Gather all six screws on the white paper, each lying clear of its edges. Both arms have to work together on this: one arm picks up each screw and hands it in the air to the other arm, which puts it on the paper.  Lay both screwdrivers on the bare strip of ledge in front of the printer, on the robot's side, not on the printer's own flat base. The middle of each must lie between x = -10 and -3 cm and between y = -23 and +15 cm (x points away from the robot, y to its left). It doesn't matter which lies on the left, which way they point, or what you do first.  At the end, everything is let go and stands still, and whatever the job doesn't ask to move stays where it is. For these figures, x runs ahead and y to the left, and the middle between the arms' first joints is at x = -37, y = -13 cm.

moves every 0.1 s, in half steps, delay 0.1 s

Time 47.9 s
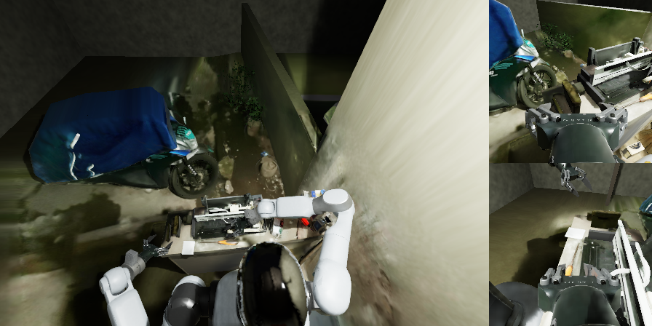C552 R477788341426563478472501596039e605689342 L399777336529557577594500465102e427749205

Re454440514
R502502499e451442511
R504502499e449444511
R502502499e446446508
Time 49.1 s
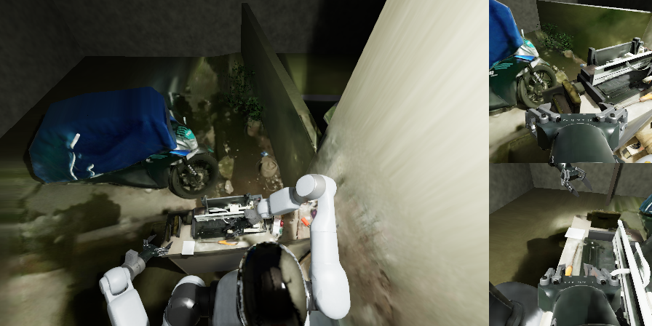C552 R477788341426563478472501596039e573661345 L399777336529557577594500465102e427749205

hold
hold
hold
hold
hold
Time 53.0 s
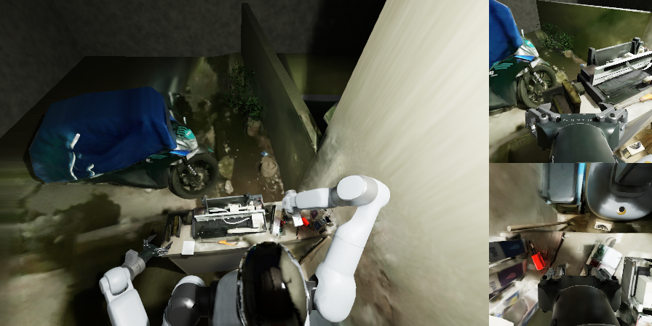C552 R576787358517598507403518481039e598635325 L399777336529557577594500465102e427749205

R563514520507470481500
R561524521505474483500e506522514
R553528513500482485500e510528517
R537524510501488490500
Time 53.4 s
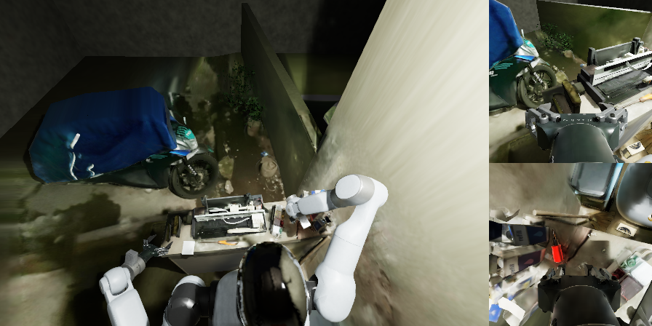C552 R588790363527595516412531463039e598637327 L399777336529557577594500465102e427749205

R530518512502490492500
R528518510500490492500
R524516509500492492500
R518514509502494494500e510518509
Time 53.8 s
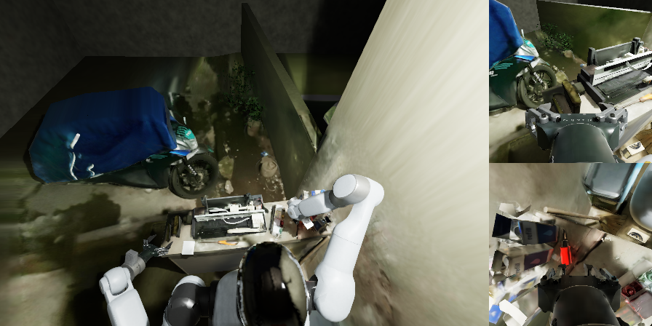C552 R594794365531593518418536457039e598640329 L399777336529557577594500465102e427749205

R516510509501494496500e515516504
R511510505
R509508507501498498500
R511508505501496496500
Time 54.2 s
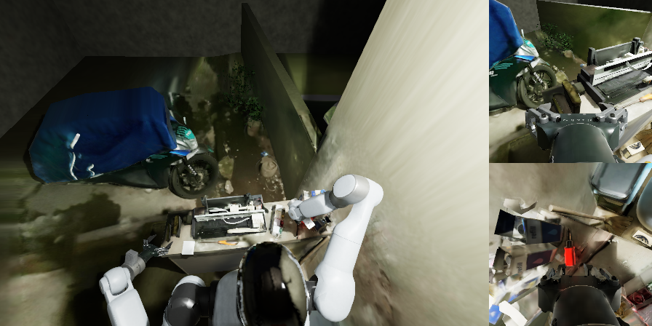C552 R597795366533592520420539454039e599643330 L399777336529557577594500465102e427749205

R511506505501496496500
R511506505501496496500
R507506504
R503504503e510508501
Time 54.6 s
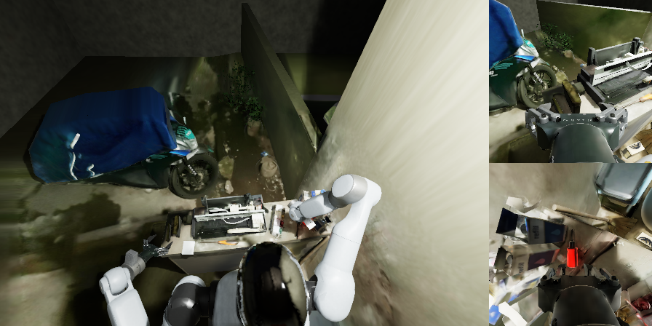C552 R599796367534591521422541452039e599643331 L399777336529557577594500465102e427749205

Re511506499
hold
hold
hold
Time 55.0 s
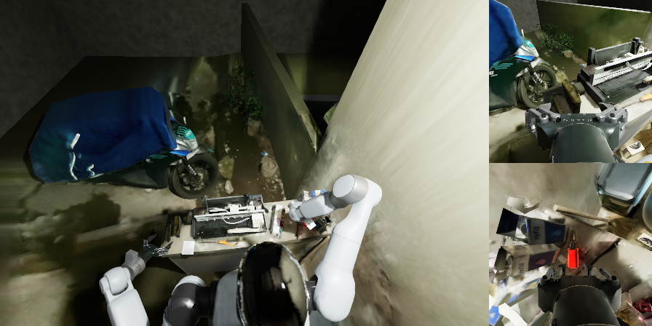C552 R599797367535591522423541452039e600645331 L399777336529557577594500465102e427749205

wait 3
R507510504500502500500
R513522506500504500500
R515528504
R516528502500504500500
R514524502
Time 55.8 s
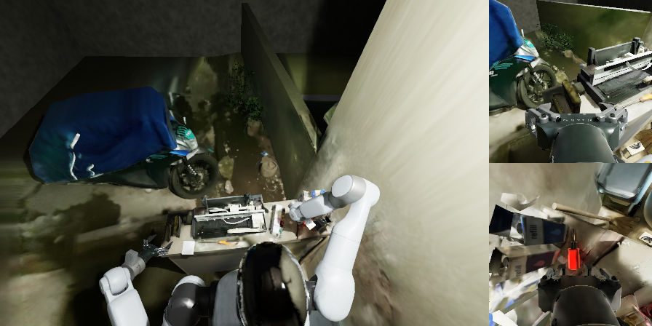C552 R601800368535591521422541453039e600647333 L399777336529557577594500465102e427749205

R512518503
R510514503
R508510500
R507510498
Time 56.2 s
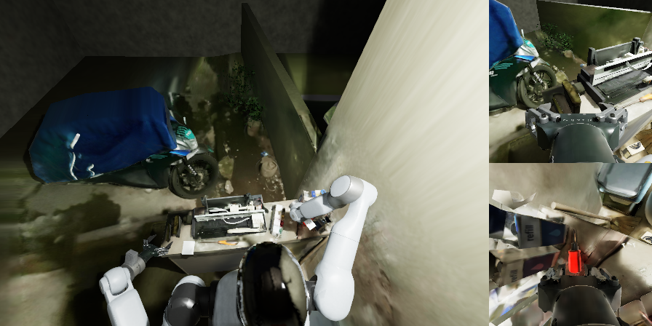C552 R603804369536591521421541454039e601651334 L399777336529557577594500465102e427749205

R506512500
R508512500
R508512500
R504506499500502500461
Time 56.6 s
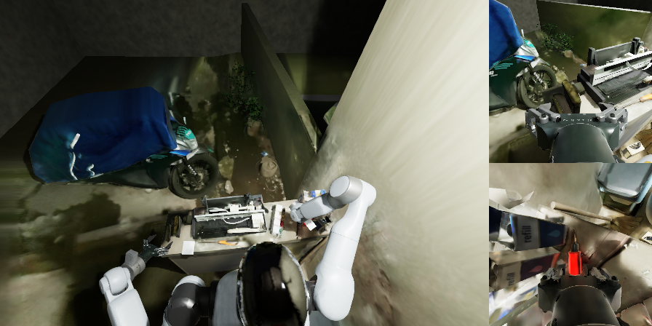C552 R604806369536591521421541454039e601652335 L399777336529557577594500465102e427749205

R502502499500502500461
R502500499500500500472
R502500501500500500473
R501500498500500500473
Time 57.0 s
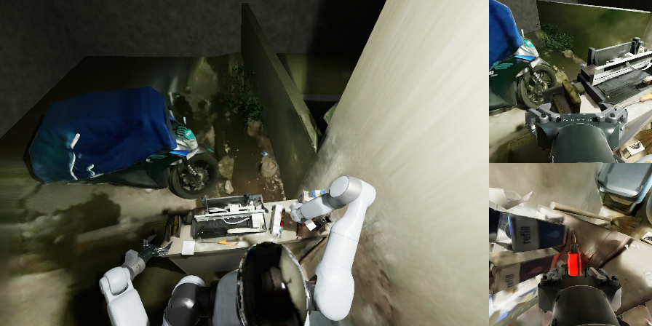C552 R604806369536591521421541454028e601653335 L399777336529557577594500465102e427749205

R501500498
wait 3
R499492498
R495484495
R482466491499496502490
R470452488498492501490
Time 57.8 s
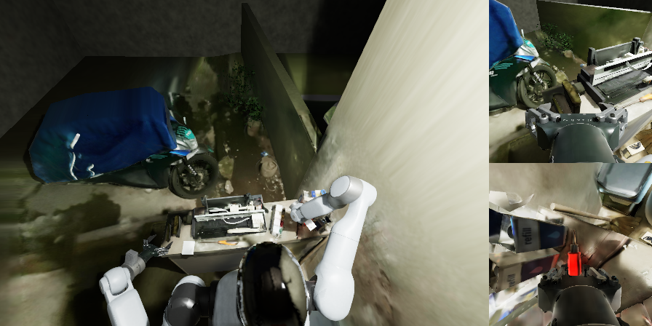C552 R604805368535591521421541454028e601652335 L399777336529557577594500465102e427749205

R459446484498488501490
R449446483499484502490
R448448479497480503490
R448450479497480503490
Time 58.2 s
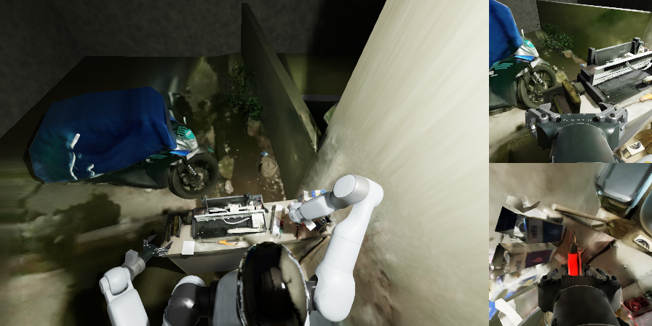C552 R596795365532592522425539447028e599642330 L399777336529557577594500465102e427749205

R441460479499478502490
R436472476499474502490
R433482473498472501490e494488492
R430486474499470502490e499494498
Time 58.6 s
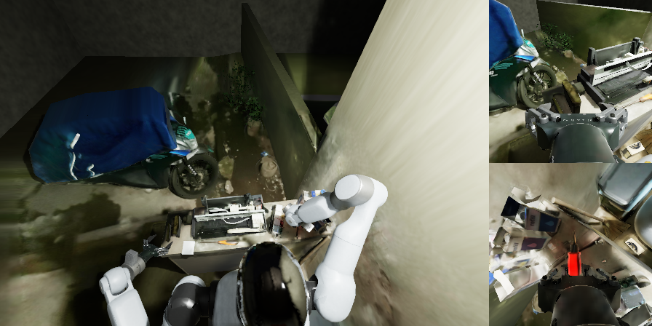C552 R584788360528593526434538435028e596636326 L399777336529557577594500465102e427749205

R427488473499470502490
R430488470498470501490
R430486474499470502490e494498500
R430486474499470502490e499502502
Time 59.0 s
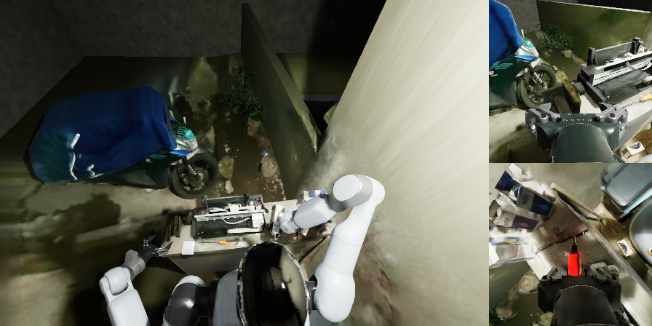C552 R572786356522593530447537423028e594634326 L399777336529557577594500465102e427749205

R429490472499472504490
R429492472499472502490
R429498472500472500490
R429504472500470500490e478524525
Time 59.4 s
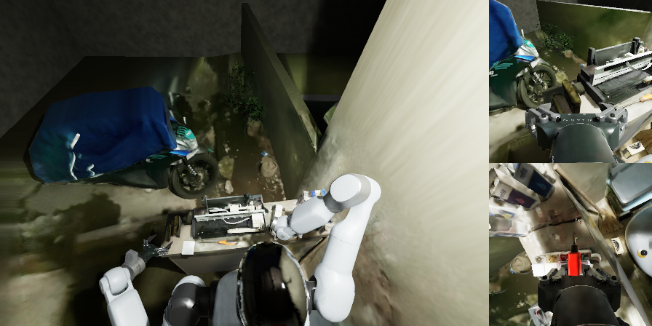C552 R557783350513593534465536414028e591635328 L399777336529557577594500465102e427749205

R429508472502472501490e483534531
R430510470502474501490
R428512469502472501490
R429510472502472499490e468538533
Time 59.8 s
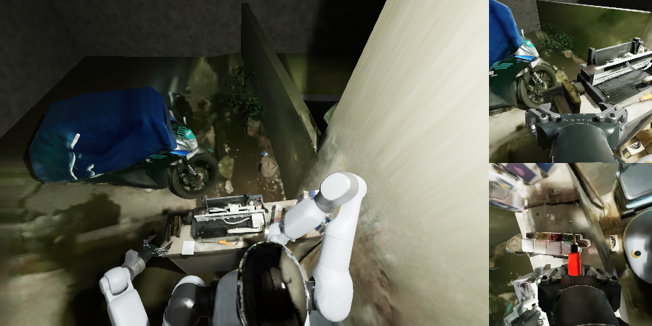C552 R543785345507593537482538409028e585640333 L399777336529557577594500465102e427749205

R434520475502476499490e477554537
R438530478500478500490
R447546487500482500490
R455554496502484501490e475580539
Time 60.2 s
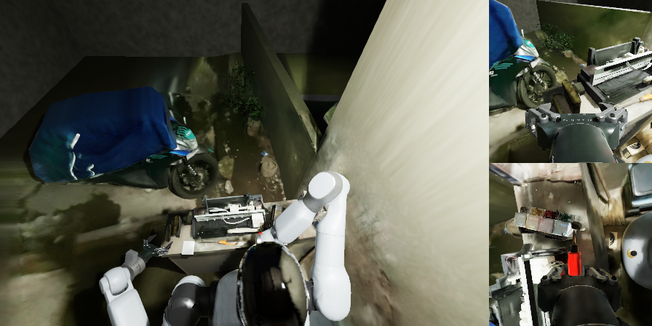C552 R531789341501592539497539408028e578649340 L399777336529557577594500465102e427749205

R465562499502488501490e489594539
R468564495500490500490
R478558498500494500490
R490552499e501572517
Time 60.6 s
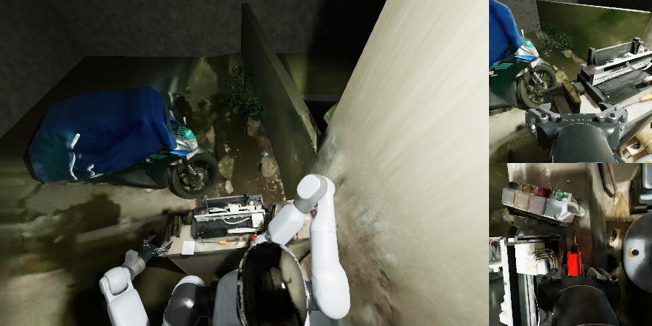C552 R524801341497591540505540409028e574664346 L399777336529557577594500465102e427749205

R498536501e519562514
R498524499
R495510503502500501514
R500506500500500500511
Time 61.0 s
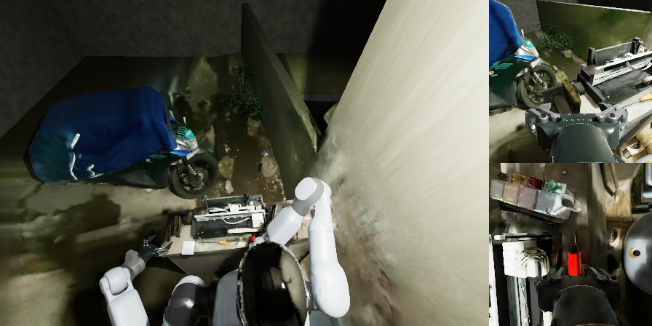C552 R523806341497591541506541409029e574673348 L399777336529557577594500465102e427749205

R500500500500500500509
R500500500
hold
hold
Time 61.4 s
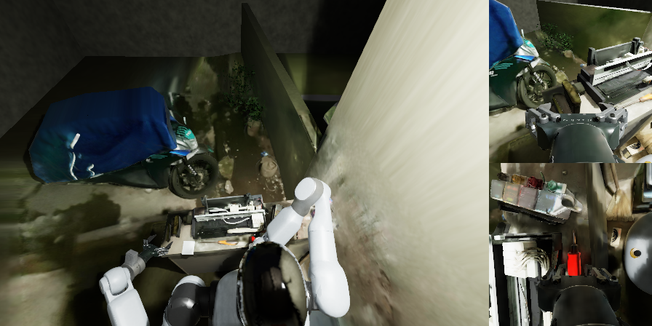C552 R523807341497591541506541409038e574673348 L399777336529557577594500465102e427749205

hold
R499490496
R501478490
R505460489498496499500
R511448489498494499500e531452486
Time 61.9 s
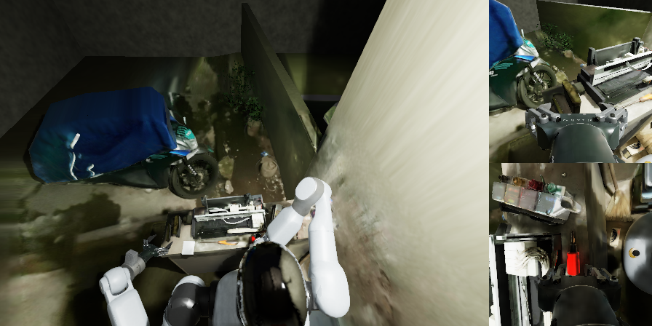C552 R524804339497591541506541409038e575670347 L399777336529557577594500465102e427749205

R530450504497486497475e546430476
R546458515493480494475
R566462531494478492482
R568464532494478492495e535392443
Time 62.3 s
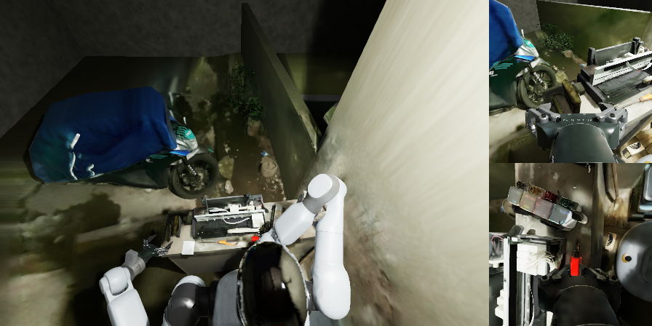C552 R530795340494593536519537409016e583657342 L399777336529557577594500465102e427749205

R572464533494480492500e515390438
R569462536494476490500
R572468533494476490500
R569470534494478492500
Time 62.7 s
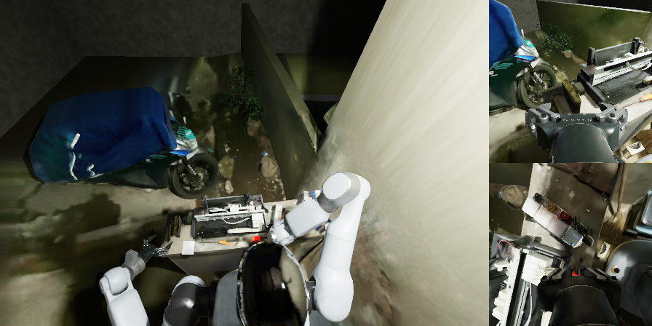C552 R542789344493595529537529412014e589638331 L399777336529557577594500465102e427749205

R574482525493476494500
R576492524493472494500e539472459
R582502513491470493500e540486470
R579504516491470495500
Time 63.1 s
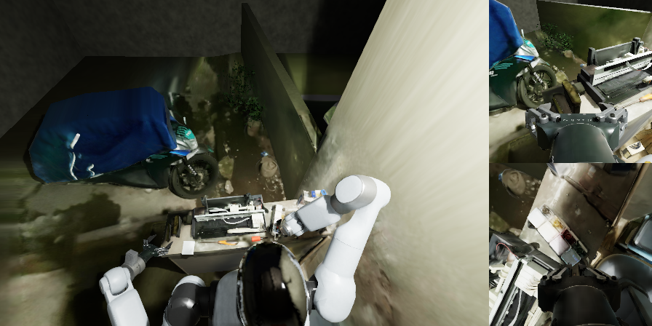C552 R555787347491597521557522421014e594629322 L399777336529557577594500465102e427749205

R580510512491470493500
R577512515491470493500
R557532512493474496500
R537544515497482497500
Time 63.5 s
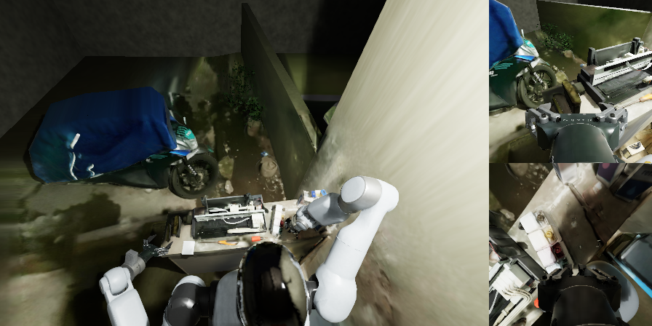C552 R567788348490599513573516434014e597628319 L399777336529557577594500465102e427749205

R518536503496490499500
R512530503496492499500
R509532505498492499500
R507532504498494499500
